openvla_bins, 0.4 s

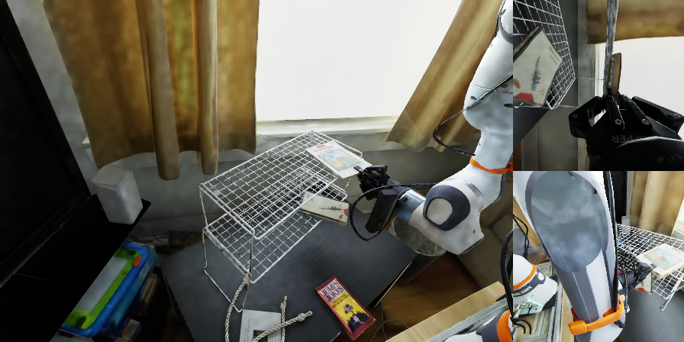R 333 0 821, -48 -51 71, 4 -83 -56, 12. Camera 868, 7 -78 -62

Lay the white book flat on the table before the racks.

129 117 120 134 123 129 1
